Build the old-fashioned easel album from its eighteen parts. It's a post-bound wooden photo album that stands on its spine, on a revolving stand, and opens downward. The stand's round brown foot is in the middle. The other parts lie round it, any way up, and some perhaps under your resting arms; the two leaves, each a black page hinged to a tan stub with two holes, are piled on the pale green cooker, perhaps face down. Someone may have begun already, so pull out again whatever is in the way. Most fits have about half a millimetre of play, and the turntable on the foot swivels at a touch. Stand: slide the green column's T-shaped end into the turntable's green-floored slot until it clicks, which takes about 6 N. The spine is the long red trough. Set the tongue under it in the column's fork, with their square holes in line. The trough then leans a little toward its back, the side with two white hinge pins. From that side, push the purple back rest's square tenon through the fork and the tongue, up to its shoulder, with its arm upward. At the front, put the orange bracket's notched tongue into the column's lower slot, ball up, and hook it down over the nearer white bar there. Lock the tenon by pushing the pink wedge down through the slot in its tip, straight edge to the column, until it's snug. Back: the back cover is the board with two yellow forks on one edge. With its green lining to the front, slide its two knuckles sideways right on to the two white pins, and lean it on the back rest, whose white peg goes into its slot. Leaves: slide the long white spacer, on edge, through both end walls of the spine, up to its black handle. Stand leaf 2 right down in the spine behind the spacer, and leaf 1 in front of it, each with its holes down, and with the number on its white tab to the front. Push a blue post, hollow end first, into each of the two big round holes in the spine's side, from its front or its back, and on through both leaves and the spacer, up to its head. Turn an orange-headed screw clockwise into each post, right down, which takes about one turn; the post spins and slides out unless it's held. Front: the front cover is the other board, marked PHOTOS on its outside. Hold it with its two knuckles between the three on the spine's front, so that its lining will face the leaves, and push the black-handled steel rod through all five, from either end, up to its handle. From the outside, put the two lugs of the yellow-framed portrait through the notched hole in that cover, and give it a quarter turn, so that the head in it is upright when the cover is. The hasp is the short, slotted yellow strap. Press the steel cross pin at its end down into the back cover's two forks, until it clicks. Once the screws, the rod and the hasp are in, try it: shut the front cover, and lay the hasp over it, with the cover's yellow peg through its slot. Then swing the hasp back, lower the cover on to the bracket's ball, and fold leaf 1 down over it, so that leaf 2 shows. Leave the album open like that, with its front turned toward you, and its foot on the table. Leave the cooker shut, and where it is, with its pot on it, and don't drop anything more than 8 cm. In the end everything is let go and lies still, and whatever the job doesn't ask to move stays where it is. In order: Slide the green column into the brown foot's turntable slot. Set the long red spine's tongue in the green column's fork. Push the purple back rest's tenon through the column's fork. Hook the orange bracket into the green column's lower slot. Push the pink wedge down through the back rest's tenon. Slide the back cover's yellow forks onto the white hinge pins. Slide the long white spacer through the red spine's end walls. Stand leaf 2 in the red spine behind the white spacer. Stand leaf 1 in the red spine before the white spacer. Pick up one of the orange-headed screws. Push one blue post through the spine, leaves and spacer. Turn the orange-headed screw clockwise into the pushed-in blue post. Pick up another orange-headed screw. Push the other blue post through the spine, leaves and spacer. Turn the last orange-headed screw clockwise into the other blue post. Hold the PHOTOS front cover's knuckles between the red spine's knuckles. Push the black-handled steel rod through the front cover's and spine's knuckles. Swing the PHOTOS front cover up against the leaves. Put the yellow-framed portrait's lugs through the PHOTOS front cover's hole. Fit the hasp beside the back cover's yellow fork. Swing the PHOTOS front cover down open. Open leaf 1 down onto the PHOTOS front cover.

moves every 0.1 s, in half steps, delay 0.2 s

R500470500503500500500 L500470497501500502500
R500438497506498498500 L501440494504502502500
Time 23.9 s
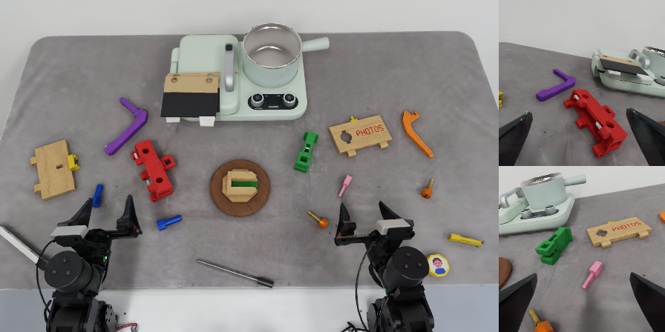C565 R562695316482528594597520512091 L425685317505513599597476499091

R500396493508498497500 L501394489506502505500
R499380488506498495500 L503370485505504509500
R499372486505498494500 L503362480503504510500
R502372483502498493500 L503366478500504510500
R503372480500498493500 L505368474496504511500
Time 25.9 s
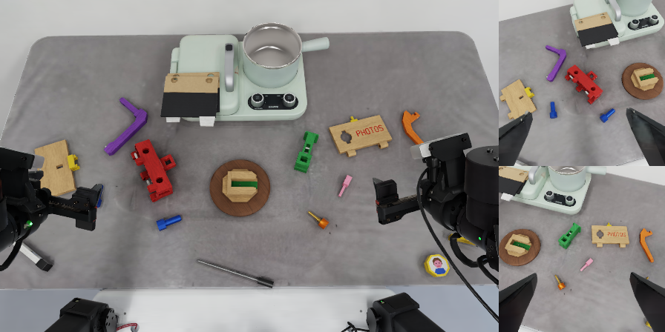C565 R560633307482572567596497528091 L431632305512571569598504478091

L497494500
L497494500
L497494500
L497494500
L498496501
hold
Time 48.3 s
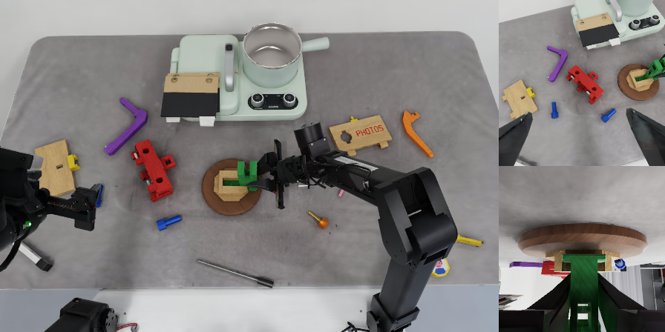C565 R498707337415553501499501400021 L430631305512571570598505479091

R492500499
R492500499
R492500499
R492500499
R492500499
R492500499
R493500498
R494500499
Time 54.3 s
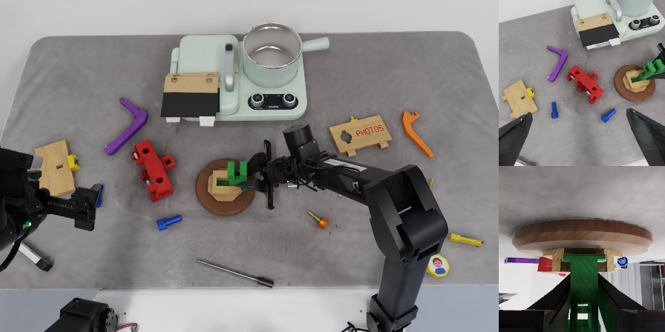C565 R492707337414550501500501400021 L430631305512571570598505479091

R496502498
R498502497
R496500498
R496498498
R496498501
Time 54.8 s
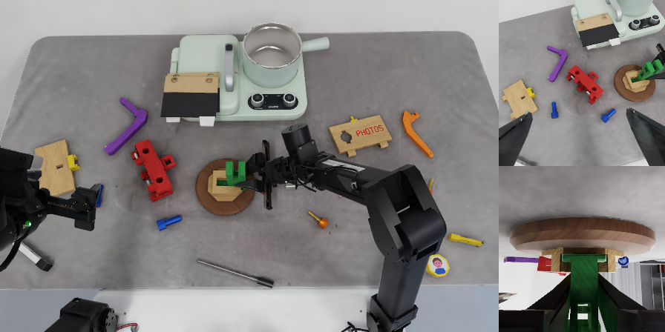C565 R491707337413550501500502400021 L430631305512571570598505479091

R495496504
R497500502
R498502504
R497500502
R497500500
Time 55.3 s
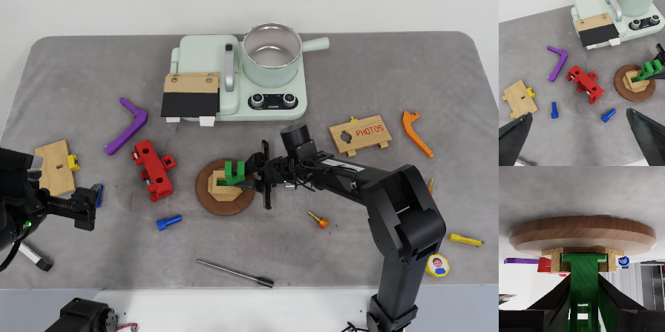C565 R491707337414550501500501400021 L430631305512571570598505479091

hold
hold
hold
hold
R503500500500500500521
R506500501500500500521
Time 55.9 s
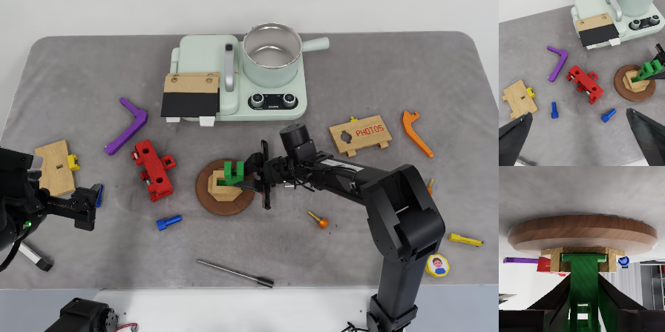C565 R490707337414550501500501400021 L430631305512571570598505479091

R506500501500500500513
hold
hold
hold
hold
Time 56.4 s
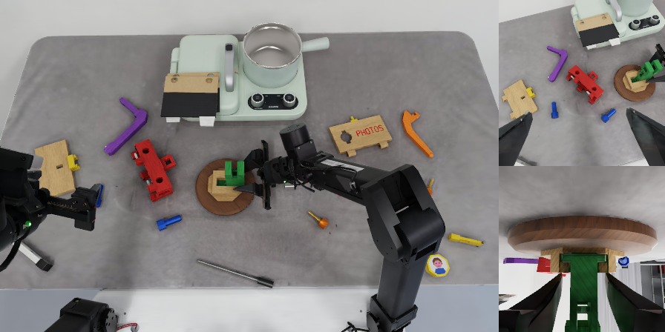C565 R491707337414550501500501400041 L430631305512571570598505479091

hold
hold
hold
R522482499500500500540
R543468500500500500540
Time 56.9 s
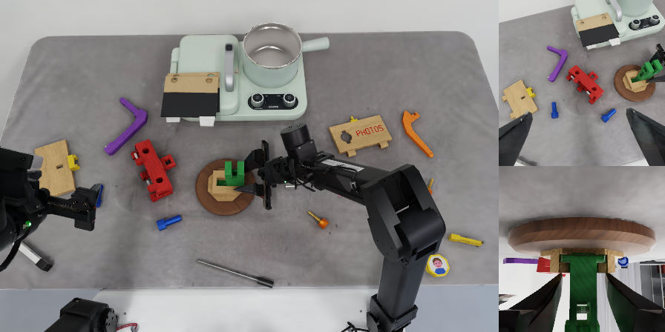C565 R491707337414550501500501400041 L430631305512571570598505479091

R557456502512494503534
R559456498522488503516
R539466495546476505506
R522478496566466507500
R512482499576462507500
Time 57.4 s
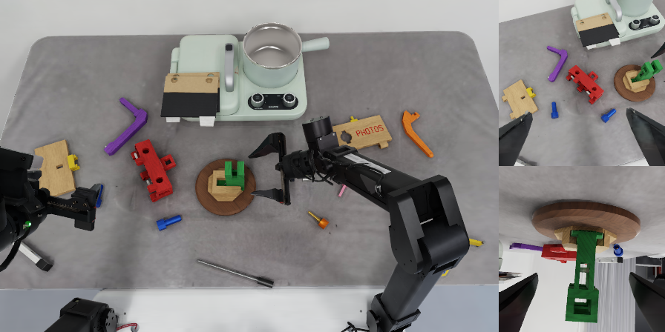C565 R503697338412548503506516401090 L430631305512571570598505479091

R510478503580462509500
R511476504583464509500
R511478501583466509500
R512478503585468508500 L500488497506500498500
R511476504587468509500 L502478496509500495500
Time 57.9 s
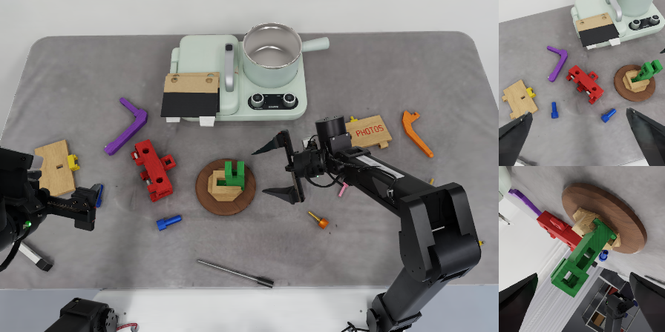C565 R506692336408539503529572437090 L430631305512571570598505479091

R511476504589468507500 L521478524507494492500
R512476503589470507500 L540488555501490489500
R512476503589472507500 L559514583494484489500
R511476501589472507500 L573530592491482489500
R511474501590474506500 L584544587491482492500
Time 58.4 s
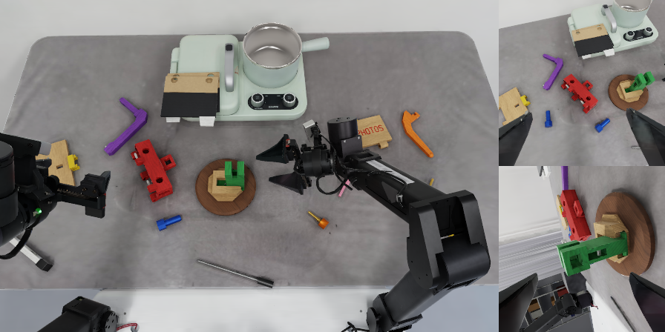C565 R509688335405532504532595494090 L438629313514570571598500481091

R511474501590474506500 L588554579491484495500
R511474501590476506500 L590564565492484496500
R512474499590476506500 L593570555496486498500
R513474497590478506500 L590578542497486500500
R513474497590480506500 L588582536500486500500
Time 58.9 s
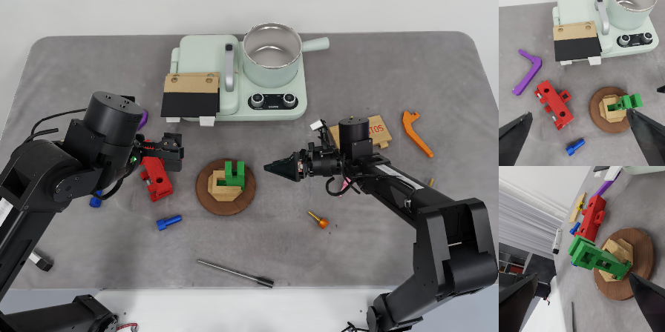C565 R512684334403525504522577560090 L461645330510576564599496490091

R512476496586482504500 L585590525500488500500
R512476496584482504500 L583596519501490502500
R509478495574484504500 L573604510501490502500
R508482494564488504500 L565610506502490503500
R505486496548490503500 L547610499504492502500
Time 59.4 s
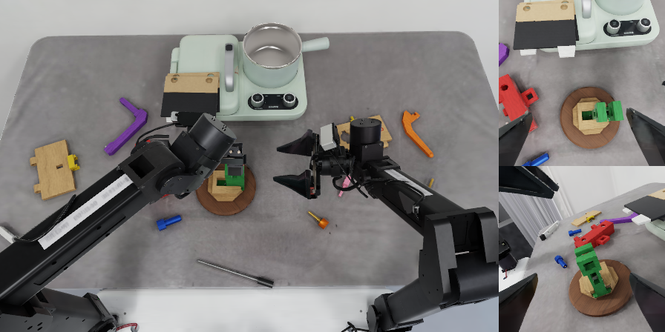C565 R515681332402518504509527596090 L482669335505578563600497496091

R504486499540492502500 L534608494506492501500
R502492499524496502500 L517590492504494499500
R500494500511498501500 L506578495504494499500
R500496500 L496556498504496502500
R500496500 L493544498
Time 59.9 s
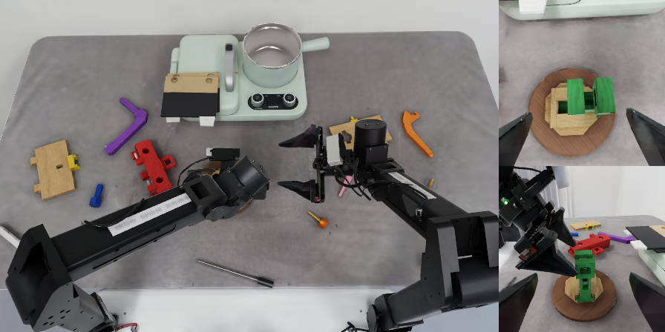C565 R516679332401516504505502600090 L490693332502578563600498499091

R500496500 L494522502
R500496500 L495508504
R500496500 L495502504
R500496500 L494502502
R498496501 L494502502
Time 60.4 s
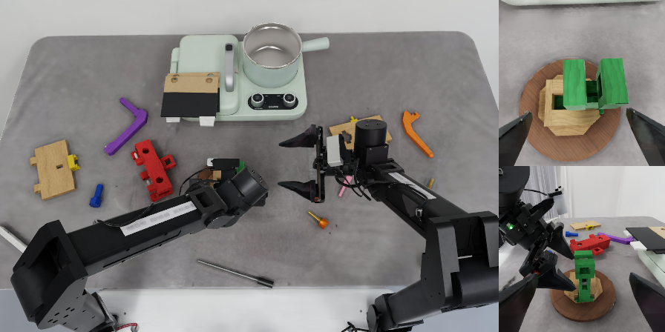C565 R517679332401516504505502600090 L489699331502577563600498499091

R498496501 L494502502
R498496501 L494502502
R498496501 L494502502
L496504501
L497504500
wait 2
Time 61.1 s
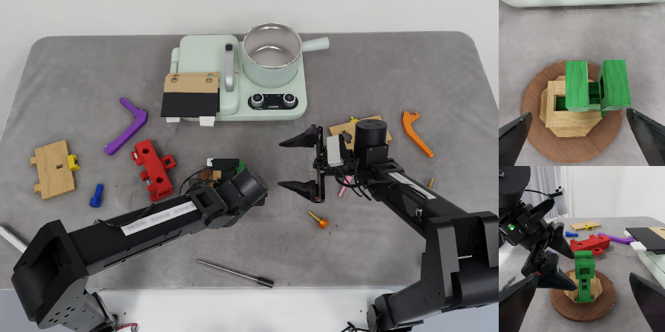C565 R517679332401516504505501600090 L489699331501577564600499500091

hold
hold
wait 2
L499516508
L499528518
L501522517
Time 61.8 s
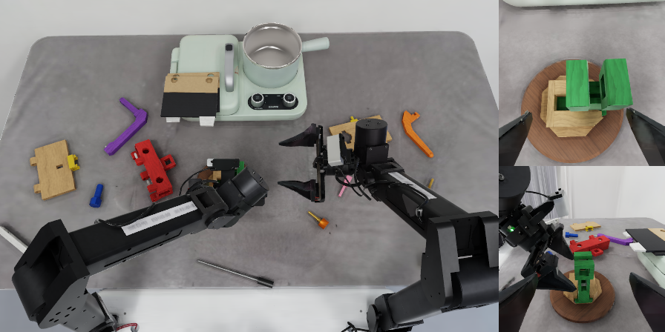C565 R516679332401516504505501600090 L489700332500577564600500500091

L503516518
L505518516
L502522516
L504516512
L506510511
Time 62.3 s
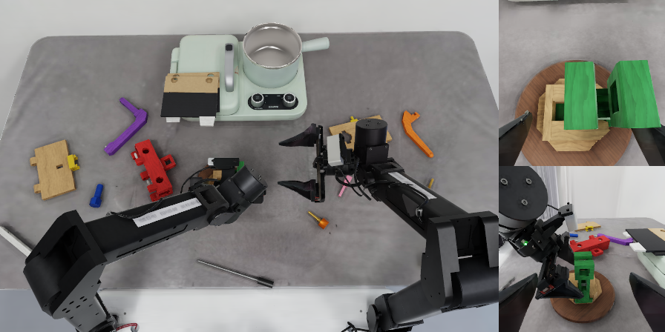C565 R516679332401516504505501600090 L488706335499577564600501501091

L505510509
L503512510
L503512510
L504510512
L505506506
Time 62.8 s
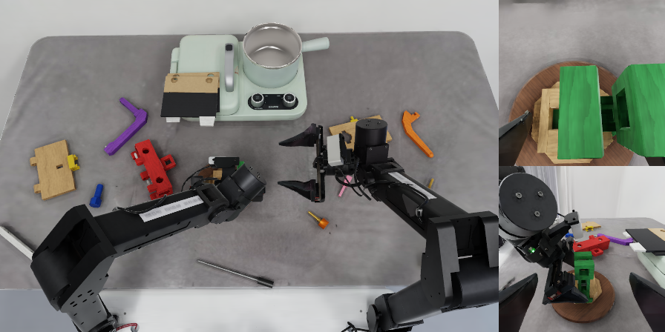C565 R516679332401516504505501600090 L488708337499577564600500501091

L505502504
L504500502
L504500502
L504500502
L504500502
L504500502
L504500502
hold
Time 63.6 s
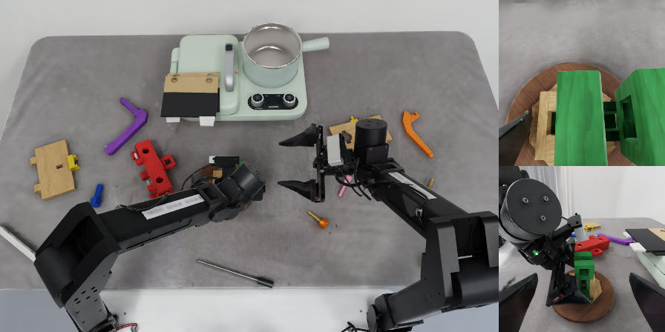C565 R516679332401516504505501600090 L488709338500577564600500501091

hold
L496500501500502500494
L490500500500500500494
L484500499500500500489
L486496501500500500489
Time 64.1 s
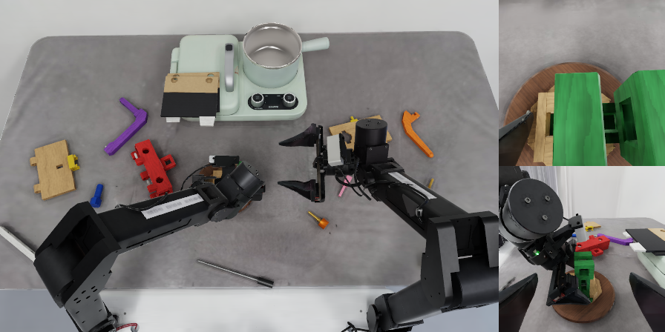C565 R516679332401516504505501600090 L488710338500577564600500500086

L487496500500500500489
L487498500501500502489
L486498501501498502489
L487498503501498504489
L490496503502498503489
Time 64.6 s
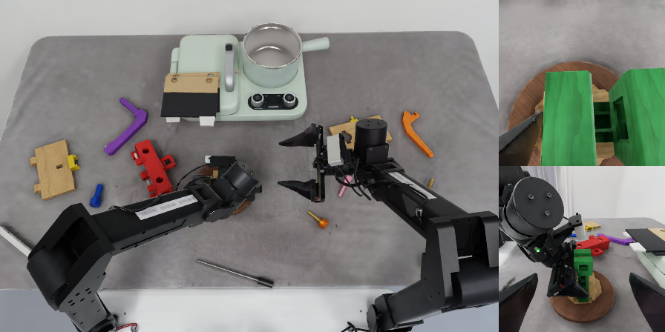C565 R516679332401516504505501600090 L486710338502577563600498499066

L492496503501498502489
L497496502502498499489
L501494502502498499489
L502494503502498499489
L501496502502498499494
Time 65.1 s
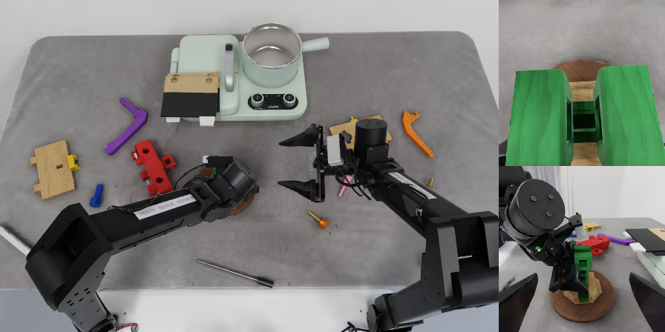C565 R516679332401516504505501600090 L485710338500578563600501499053

L501496502502500499494
L502494503502500499494
L502494503502498499504
L502494503
L501494502
L501496502
L502494503
L502494503
L501496502
L501496502503500498490
L502494503
L502494503
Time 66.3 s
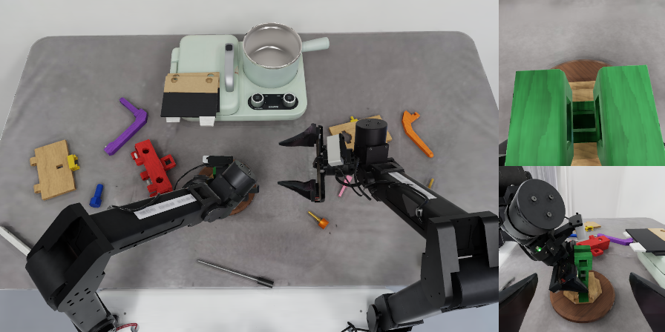C565 R516679332401516504505501600090 L485710338500578563600501499053

L502494503
L502496503
L502494503
L502494503
L502494503
L502494503
L502494503
L502496503
L502496503
L501496502
L501496502
L502496503
L502496503
L501496502
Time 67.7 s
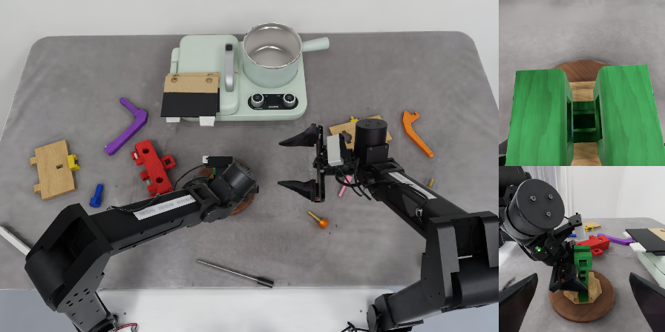C565 R516679332401516504505501600090 L485710338500577563600500499053

L501496502
L501498502500500500521
L500500500500500500521
L500500500500500500513
hold
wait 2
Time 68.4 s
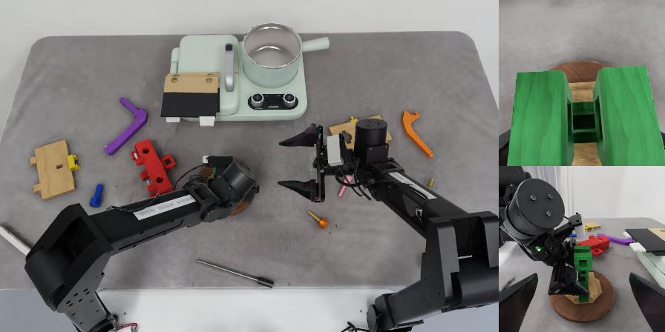C565 R516679332401516504505501600090 L485710338501577563600500499072

L499478488500500500482
L500456477500500500482
L488430459500502507491
L473420445500502513500
L423442456488514530500
L381468473476524544500
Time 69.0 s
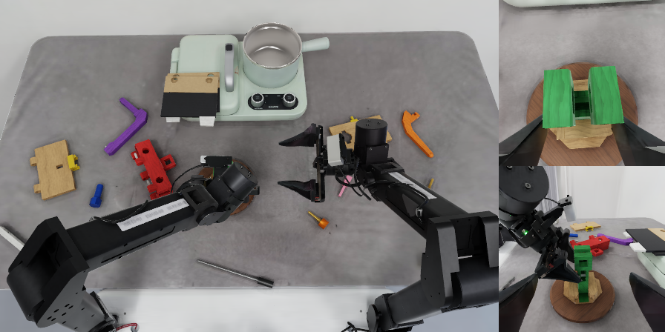C565 R516679332401516504505501600090 L484697332501577564600501497055

L361498483457538546500
L367516478441550535500
L385522475440556514500
L400520471441560495500
L422514477453564475500
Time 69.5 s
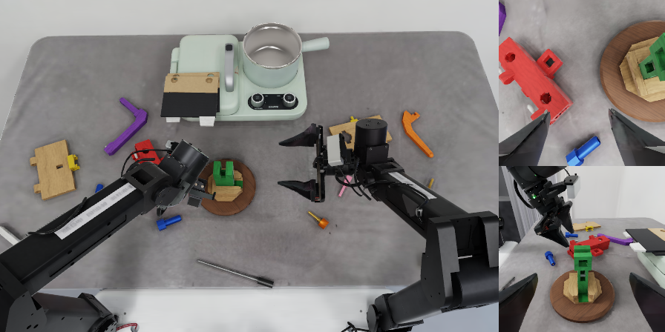C565 R516679332401516504505501600090 L454695329494592538593519468055

L435508482465564461500
L446502499488560449500
L450496511508558441500
L455502530530552447500
L459508542543546454500
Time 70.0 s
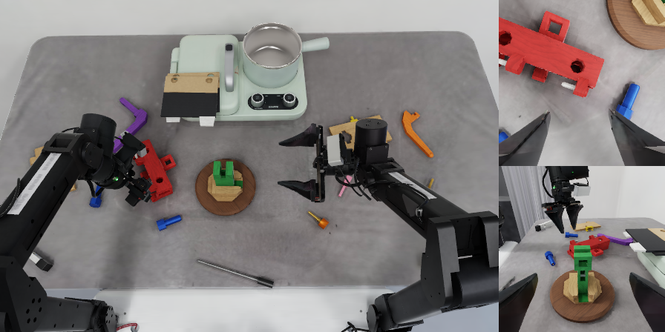C565 R516679332401516504505501600090 L434697329533593515572486432055

L474526545544536471500
L484540542537528486500
L502538532528520496500
L507530522518512501500
L510514510509508498500
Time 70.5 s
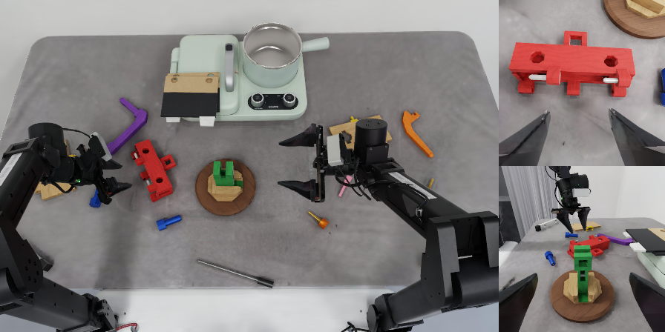C565 R516679332401516504505501600090 L426704338553580529551497414055

L511504501502504496500
L509500495
L511500494496502495500
L510500493496502495500
L510500493496502495500
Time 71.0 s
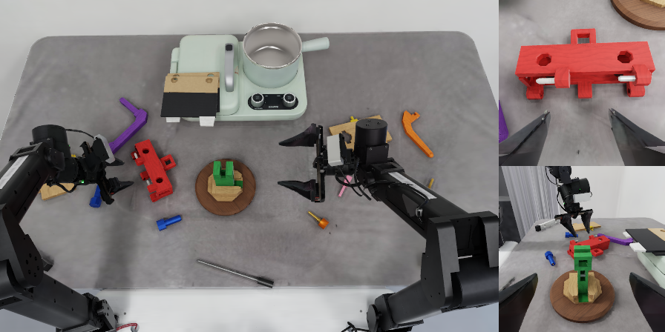C565 R516679332401516504505501600090 L426706340553579531548502412055

L510500493498502494500
L510500493498502494500
L510500493496502495500
L510498493496502495500
L510500493496502495500
L508500494498502494500
L508498494
L510498493496500495500
L511498494496500495500
L510498493496500495500
L508498494498502494500
L508498494498502494500
L519512498496500495472
L528526501495500494472
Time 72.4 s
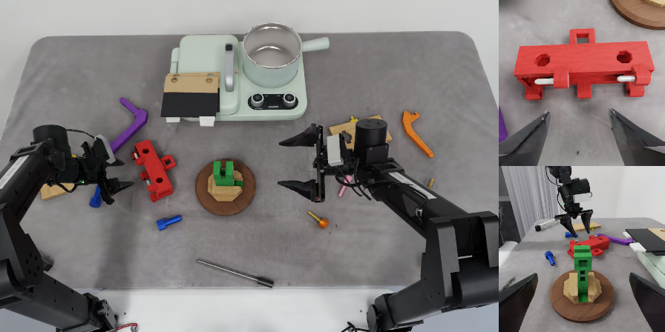C565 R516679332401516504505501600090 L426706340553579531548502412055

L524522499496500495485
L518520501
L520520503
L521522501496502495500
L520518500496500495500
